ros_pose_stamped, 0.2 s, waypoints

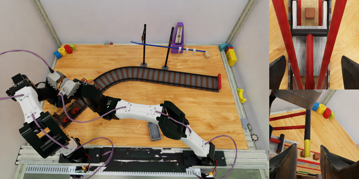R 272 315 249, 63 77 -2, 70 -56 44, 30. L 256 388 160, 58 -49 -65, -62 -78 4, 76. Camera -178 10 953, 51 3 -86, 2 -100 -2
right_pose: {position: {x: 0.2718, y: 0.3149, z: 0.2495}, orientation: {x: -0.560, y: -0.446, z: -0.683, w: 0.148}}
right_gripper: {position: 0.0301}
left_pose: {position: {x: 0.2557, y: 0.3880, z: 0.1600}, orientation: {x: 0.861, y: -0.290, z: 0.388, w: 0.155}}
left_gripper: {position: 0.0757}

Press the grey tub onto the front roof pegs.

right_pose: {position: {x: 0.2713, y: 0.3159, z: 0.2523}, orientation: {x: -0.558, y: -0.443, z: -0.685, w: 0.151}}
right_gripper: {position: 0.0305}
left_pose: {position: {x: 0.2580, y: 0.3891, z: 0.1649}, orientation: {x: 0.858, y: -0.295, z: 0.394, w: 0.146}}
left_gripper: {position: 0.0762}
